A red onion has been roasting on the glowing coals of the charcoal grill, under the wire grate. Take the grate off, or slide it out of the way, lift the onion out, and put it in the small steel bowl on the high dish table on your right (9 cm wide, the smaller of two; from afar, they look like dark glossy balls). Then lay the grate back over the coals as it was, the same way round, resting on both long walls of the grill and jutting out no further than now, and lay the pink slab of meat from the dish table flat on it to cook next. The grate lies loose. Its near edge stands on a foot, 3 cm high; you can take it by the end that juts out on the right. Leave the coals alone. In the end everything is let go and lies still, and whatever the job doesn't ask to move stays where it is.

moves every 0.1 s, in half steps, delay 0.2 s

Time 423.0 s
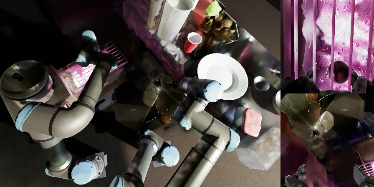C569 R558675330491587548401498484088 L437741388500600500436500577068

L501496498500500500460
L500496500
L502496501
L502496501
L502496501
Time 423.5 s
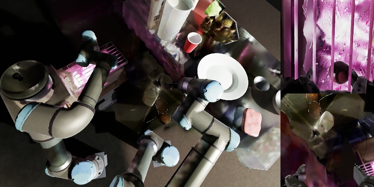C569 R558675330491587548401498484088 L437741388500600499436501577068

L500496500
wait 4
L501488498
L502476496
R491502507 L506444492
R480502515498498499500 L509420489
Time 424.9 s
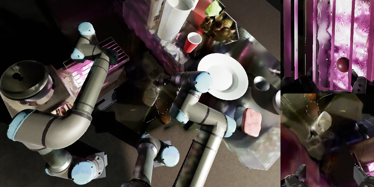C569 R549677337490589544402499480088 L441719380500600500436501577068

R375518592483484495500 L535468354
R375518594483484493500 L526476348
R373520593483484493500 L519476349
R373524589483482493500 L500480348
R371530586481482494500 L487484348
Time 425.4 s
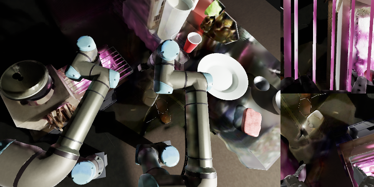C569 R521680357490595531405500468088 L448709347500600500436500577068

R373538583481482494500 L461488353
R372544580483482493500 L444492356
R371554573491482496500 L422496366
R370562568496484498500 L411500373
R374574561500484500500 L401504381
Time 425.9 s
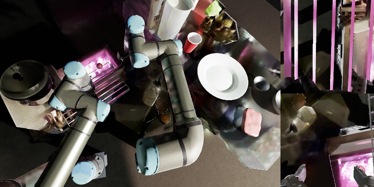C569 R491688377492598516411500454088 L441706313500600500436500577068

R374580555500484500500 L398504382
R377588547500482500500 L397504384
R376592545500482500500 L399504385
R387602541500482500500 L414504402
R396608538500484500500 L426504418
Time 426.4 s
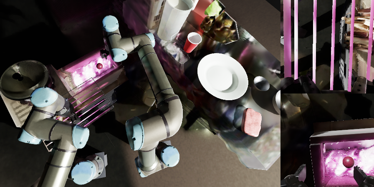C569 R462706390490598515418500443088 L418706285500600500436500577068

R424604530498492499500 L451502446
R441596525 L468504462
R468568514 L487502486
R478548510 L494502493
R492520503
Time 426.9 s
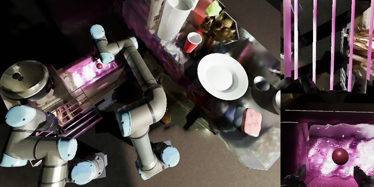C569 R443728397489599513423500437088 L405706271500600500436500577068

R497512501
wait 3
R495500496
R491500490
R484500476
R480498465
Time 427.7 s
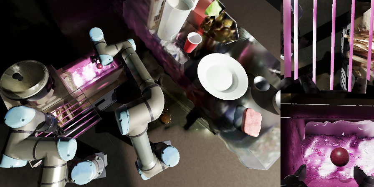C569 R441733397489599513423500437088 L405707270500600500436500577068

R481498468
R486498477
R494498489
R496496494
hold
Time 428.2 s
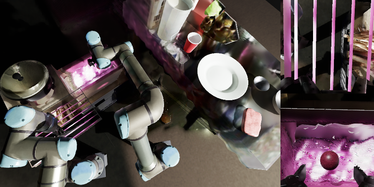C569 R437733391489599513423500437088 L405707270500600500436500577068

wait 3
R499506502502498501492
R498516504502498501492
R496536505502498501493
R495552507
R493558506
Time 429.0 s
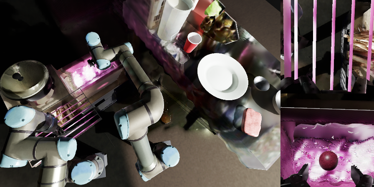C569 R437734392489598514423500436080 L405707270500600500436500577068

R495548507
R496542505
R497542503
R497538503
R497532503
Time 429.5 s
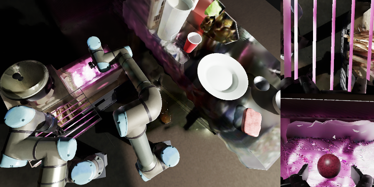C569 R436743393488598514423500436080 L405707270500600500436500577068

R499522502
R500514500
R501508498
R500508500
R500508500
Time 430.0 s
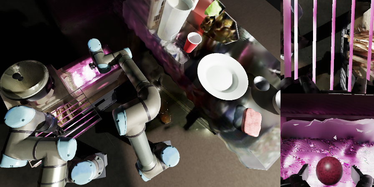C569 R435748394488598514423500436080 L405707270500600500436500577068

R500504500
hold
hold
R500500500500500500460
R500498500500500500460
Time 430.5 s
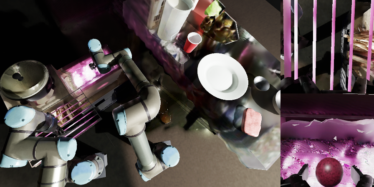C569 R435748393489598514423500436080 L405707270500600500436500577068

R500498500500500500460
R500498500500500500460
R500498500500500500460
R500498500500500500460
R500498500500500500460
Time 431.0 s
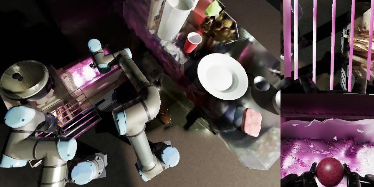C569 R435748393489598514423500436050 L405707270500600500436500577068

hold
R500488500
R501476498
R502444496
R502418494
R511384490
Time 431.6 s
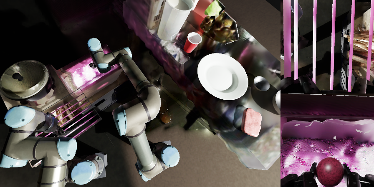C569 R435746393489598514423500436050 L405707270500600500436500577068

R520368485
R545362471500504500490
R562370461500510500490
R590390447500516500490
R604406440500518500490
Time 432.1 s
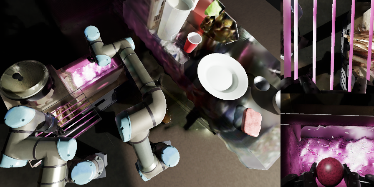C569 R440719389489598514422500437050 L405707270500600500436500577068

R617422435500520500490
R616426432500520500490
R619430431500520500490
R619430431500518500490
R621430432500518500490
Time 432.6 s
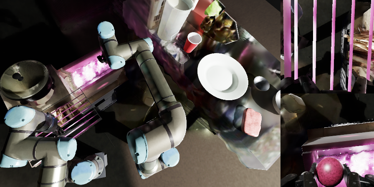C569 R465699375491598515414500449050 L405707270500600500436500577068

R621430432500520500490
R621430432500520500490
R619430431500520500490
R619430431500518500490
R619430431500518500490
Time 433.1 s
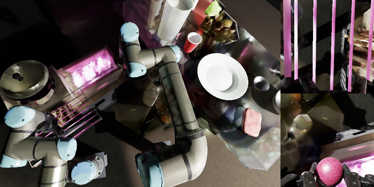C569 R492683359493598516407500463050 L405707270500600500436500577068

R619432431500518500490
R619432431500520500490
R624436436500520500490 L508500508
R626438441500520500490 L514500517
R632442446500518500490 L535500539
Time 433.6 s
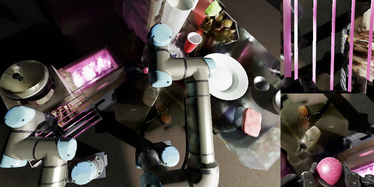C569 R520667344496598517403500477050 L405707270500600500436500577068

R633446448500520500490 L548500555
R639452455500520500490 L572498581
R639456460500520500490 L585498595
R643462466500518500490 L597498609
R645466471500518500490 L599498610
